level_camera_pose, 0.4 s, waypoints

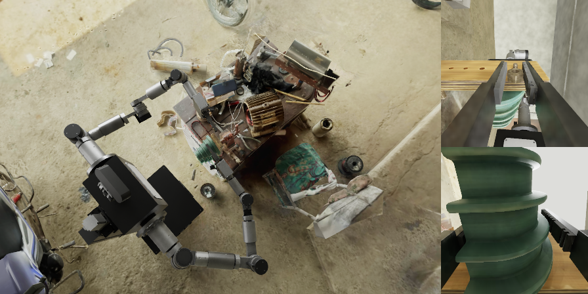R -59 1268 295, -59 -8 80, 4 -100 -7, 60. L -23 1247 385, 53 8 -84, 4 -100 -7, 18. Camera 1746, 0 97 23, 100 0 0
R485817324441492580504400493060 L494812346553508416504400493018

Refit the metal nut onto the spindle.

R485817324441492580504400493019 L497812342554508416504400493000
